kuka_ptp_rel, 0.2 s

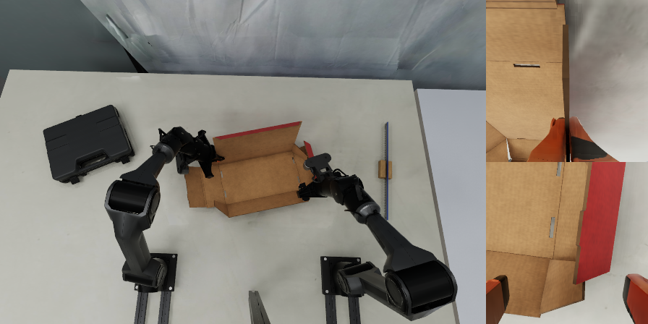R joints 15 85 -40 3 34 -5, 269 -208 86, 24 11 -96, 33 -94 -2, 90. L joints -9 118 -71 -49 51 -80, 365 107 65, 9 -60 -80, 97 22 -6, 2. Camera 60 22 971, 31 0 -95, 2 -100 0

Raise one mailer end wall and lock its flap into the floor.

R: PTP_REL {A1 -0.21, A2 -4.02, A3 4.41, A4 -0.07, A5 -0.65, A6 -1.52}
R: GRIP(90.2)
L: PTP_REL {A1 0.00, A2 0.01, A3 0.00, A4 0.00, A5 0.06, A6 -0.16}
L: GRIP(0.0)
